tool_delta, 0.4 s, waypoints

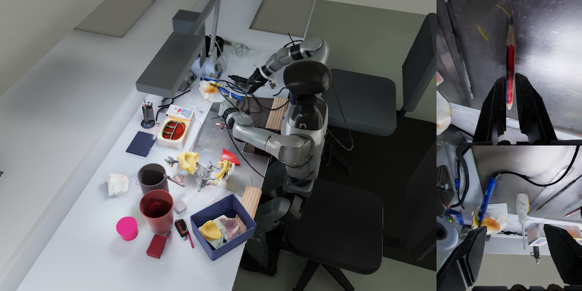R 135 1020 1219, -60 80 3, -4 1 -100, 60. L 42 1098 1057, -1 96 29, -29 28 -92, 7. Camera 1125, 0 76 65, 100 0 0

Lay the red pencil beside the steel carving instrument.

R499500500499500499501 L500500513500500501493
